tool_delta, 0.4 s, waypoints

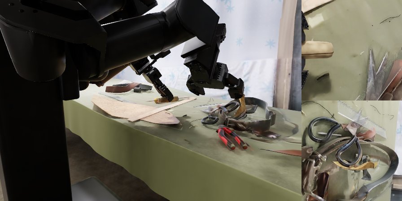R 216 143 666, 41 58 70, 86 1 -51, 82. L 80 210 959, 56 80 22, 35 1 -94, 23. Camera 285, 0 23 97, 100 0 0

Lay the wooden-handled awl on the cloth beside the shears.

L508580538509494485477
